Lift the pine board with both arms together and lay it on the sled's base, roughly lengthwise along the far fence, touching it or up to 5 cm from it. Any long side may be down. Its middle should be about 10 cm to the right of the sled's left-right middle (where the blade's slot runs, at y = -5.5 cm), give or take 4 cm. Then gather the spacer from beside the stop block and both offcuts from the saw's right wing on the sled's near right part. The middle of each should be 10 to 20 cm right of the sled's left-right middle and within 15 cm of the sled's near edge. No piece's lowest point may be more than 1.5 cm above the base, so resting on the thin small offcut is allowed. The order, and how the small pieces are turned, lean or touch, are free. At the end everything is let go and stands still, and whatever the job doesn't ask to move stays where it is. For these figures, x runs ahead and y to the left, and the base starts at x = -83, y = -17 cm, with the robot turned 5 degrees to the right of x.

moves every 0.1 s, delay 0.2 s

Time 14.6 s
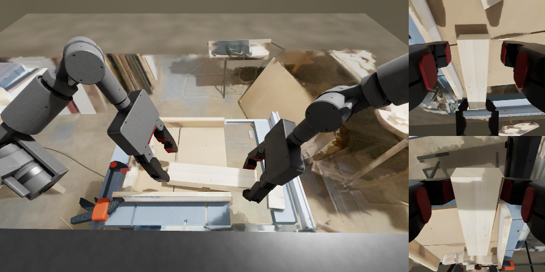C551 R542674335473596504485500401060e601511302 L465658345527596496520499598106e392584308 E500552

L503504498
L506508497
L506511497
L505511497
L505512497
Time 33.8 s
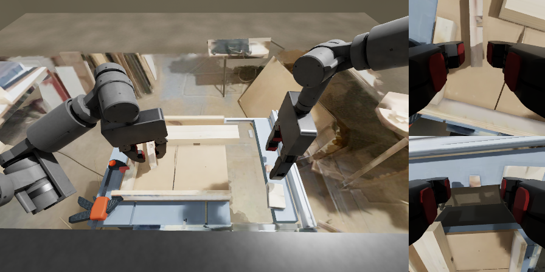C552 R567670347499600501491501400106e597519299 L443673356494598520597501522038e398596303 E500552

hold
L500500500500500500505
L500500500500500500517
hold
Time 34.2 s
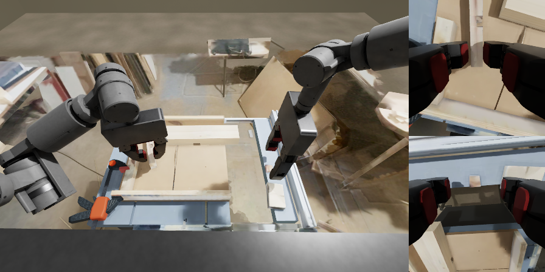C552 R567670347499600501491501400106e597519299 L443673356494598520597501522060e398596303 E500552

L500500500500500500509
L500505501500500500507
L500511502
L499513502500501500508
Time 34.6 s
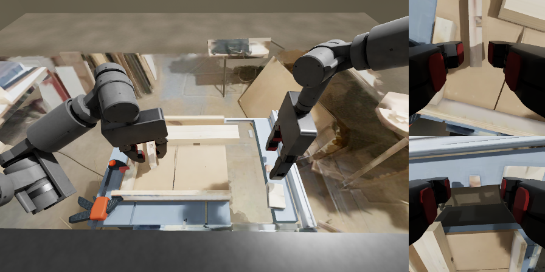C552 R567670347499600501491501400106e597519299 L444674356495598520598501522047e398597302 E500552

L499513502
L500509502500500500494e506510494
L500506501e508510494
L499503500500500500471
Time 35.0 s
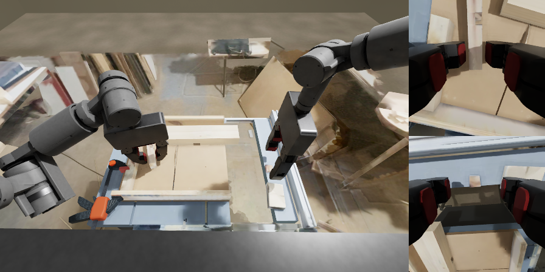C552 R567670347499600501491501400106e597519299 L443679357494598520598501522041e398599301 E500552

L500501500500500500460
L500500500500500500487
hold
hold
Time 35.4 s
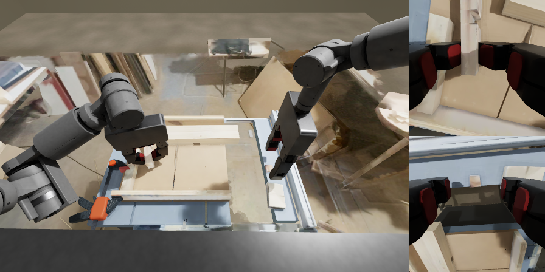C552 R567670347499600501491501400106e597519299 L442679356494598520598502522003e399601300 E500552

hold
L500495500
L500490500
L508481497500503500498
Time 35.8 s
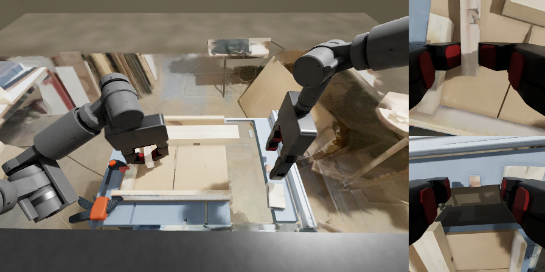C552 R567670347499600501491501400106e597519299 L442678357494598520598502522003e400600301 E500552

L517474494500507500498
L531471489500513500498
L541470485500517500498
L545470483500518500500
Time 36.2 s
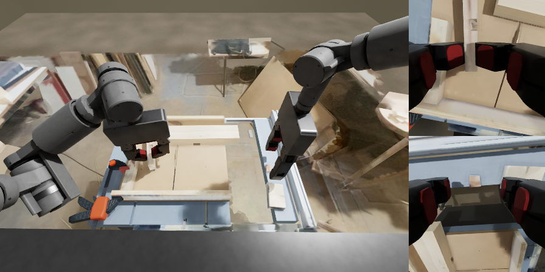C552 R567670347499600501491501400106e597519299 L449669354496598520599501512001e404596303 E500552

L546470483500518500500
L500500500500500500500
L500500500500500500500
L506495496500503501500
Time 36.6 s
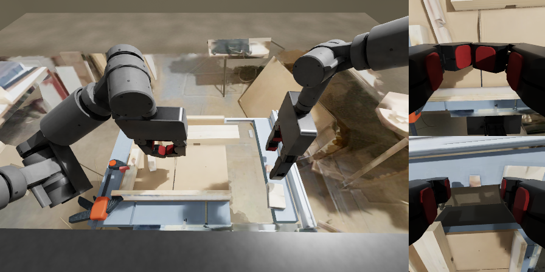C552 R567670347499600501491501400106e597519299 L464660349501598521600501493001e412590305 E500552

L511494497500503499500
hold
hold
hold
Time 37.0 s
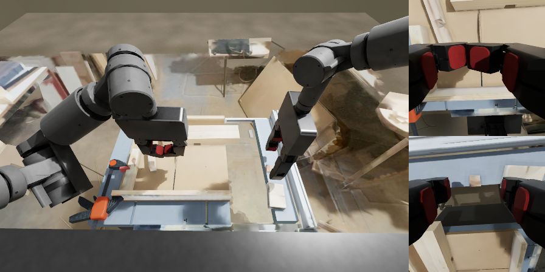C552 R567670347499600501491501400106e597519299 L464659348501598521600501491001e412590305 E500552

hold
L495501504500501500526
L491502508500502500526
L489502510500502500524
L494501506
L494501506500501500532
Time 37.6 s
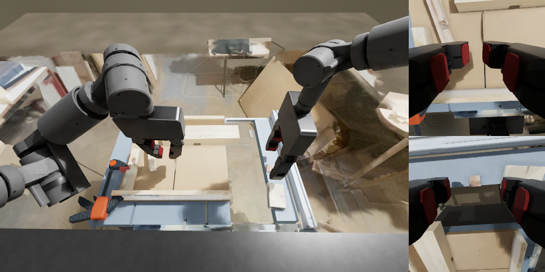C552 R567670347499600501491501400106e597519299 L461660351501598520599501489023e410590305 E500552

L492502508500501500540
L489502510500501500506
L492501507500501500510
L492501508500501500524
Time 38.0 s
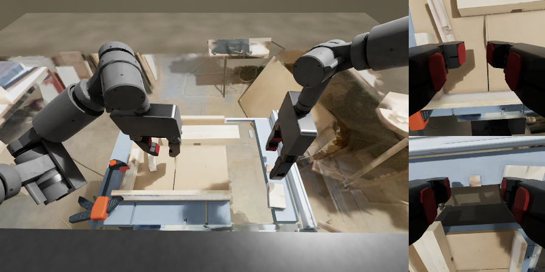C552 R567670347499600501491501400106e597519299 L457661354501598520599502488051e406590306 E500552

L491502509500502500538
L489502510500502500507
L491502507
L492502507500501500525
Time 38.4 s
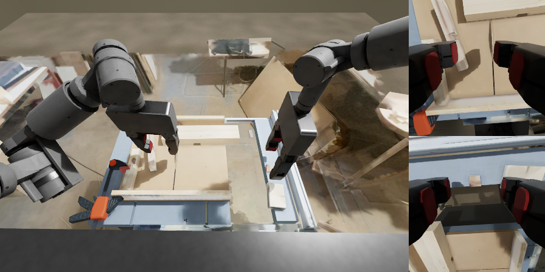C552 R567670347499600501491501400106e597519299 L453662358501598520599502486076e403589306 E500552

L492502508500502500539
L491502509500502500508
L491502508
L492501507
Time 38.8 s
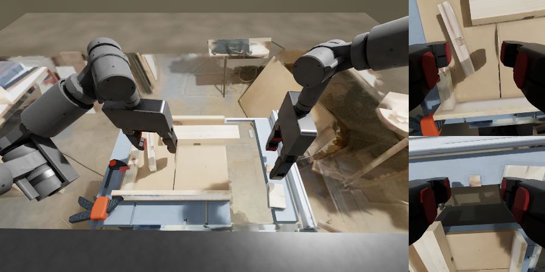C552 R567670347499600501491501400106e597519299 L450663361502598520599502484106e400589306 E500552

L494501506500501500500
L494501505
L495501505
L495501505500501500500
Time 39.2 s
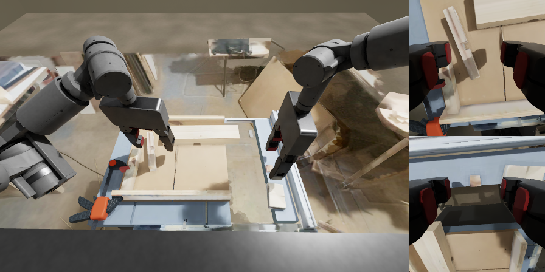C552 R567670347499600501491501400106e597519299 L448663363502598520598502483106e398588307 E500552

L496501504
L496501503
L498500502
L498500502500501500500
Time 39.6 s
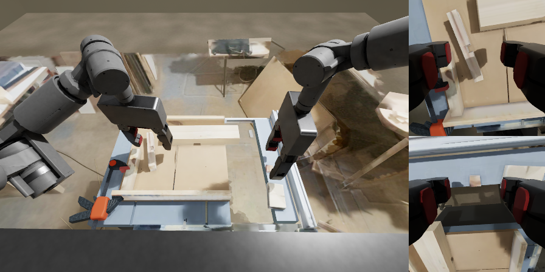C552 R567670347499600501491501400106e597519299 L446664365502598520598502482106e396588307 E500552

L498500503
L497501503
L498501502
L498500502
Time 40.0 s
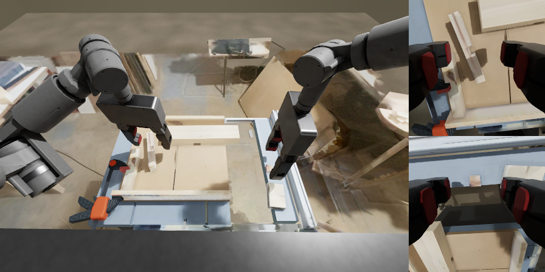C552 R567670347499600501491501400106e597519299 L445664366502598520598502481106e396588307 E500552

L498500502500501500500
L498500502
L498500501
L498500502
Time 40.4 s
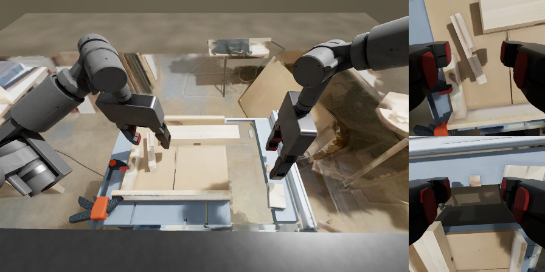C552 R567670347499600501491501400106e597519299 L444664367502598520598502480106e395587307 E500552

L499501502
L499501501
L498500501
L498500502500501500500
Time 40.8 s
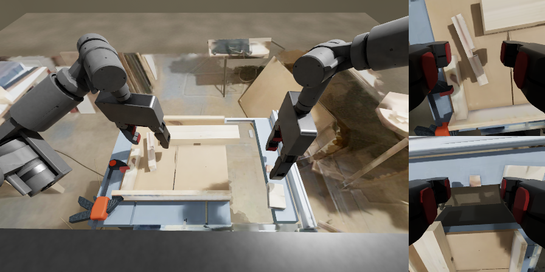C552 R567670347499600501491501400106e597519299 L443664368502598520598502480106e394587307 E500552

L499500502
L498500502
L498500502
hold
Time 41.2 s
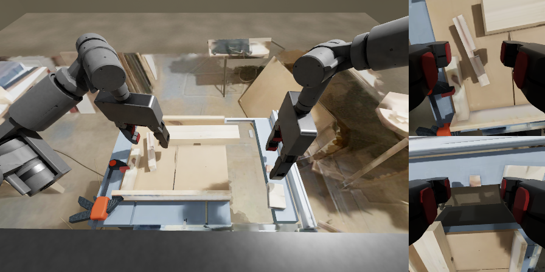C552 R567670347499600501491501400106e597519299 L443664368503598520598502480106e394587307 E500552

hold
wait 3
L501505502
L501509504
L501511504
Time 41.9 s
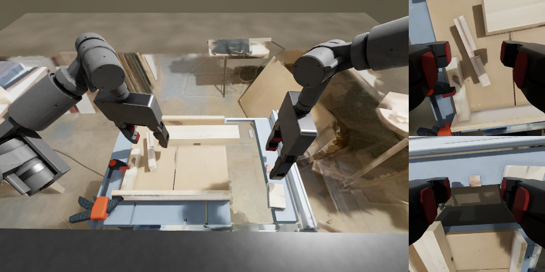C552 R567670347499600501491501400106e597519299 L442665369503598520598501480106e394587307 E500552

L500511503
L500507502
L500506502
L500508502
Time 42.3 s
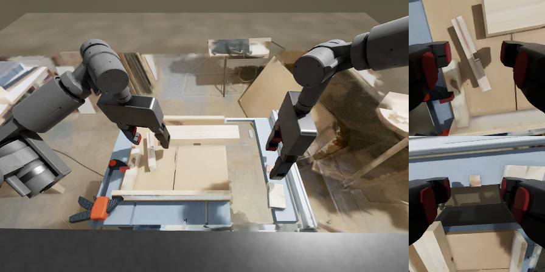C552 R567670347499600501491501400106e597519299 L443669370503598520598501480106e394588306 E500552

L500507501
L500506501
L501507501
L500507501
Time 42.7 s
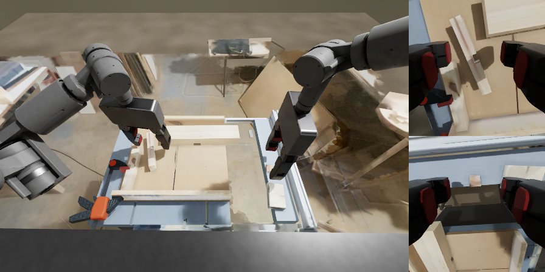C552 R567670347499600501491501400106e597519299 L443671371503598520598501480106e394589306 E500552

L500505501
L500504501
L500505501
L500505501
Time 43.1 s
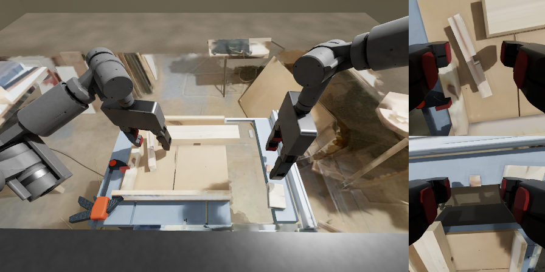C552 R567670347499600501491501400106e597519299 L443673371503598520598501480106e394590306 E500552

L500504501
L500504501
L500503501
L500502501
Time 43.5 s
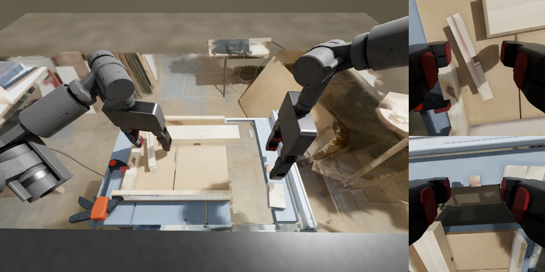C552 R567670347499600501491501400106e597519299 L443675372503598520598501480106e394591305 E500552

L500502500
L500503500
L500503501
L500502501
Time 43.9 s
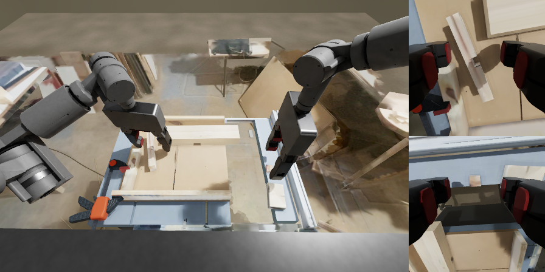C552 R567670347499600501491501400106e597519299 L443676372503598520598501480106e394591305 E500552

L500502500
L500502500e502505497
L500503501
L500503501
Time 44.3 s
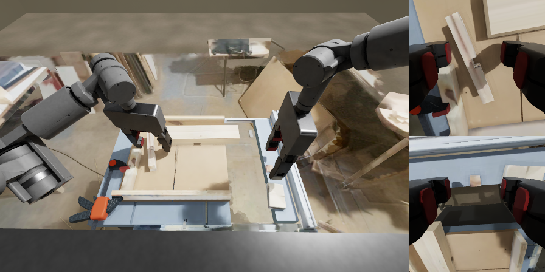C552 R567670347499600501491501400106e597519299 L443678372503598520598501480106e394592305 E500552

hold
L500502500500500500490
L500502501500500500490
L500502501500500500511
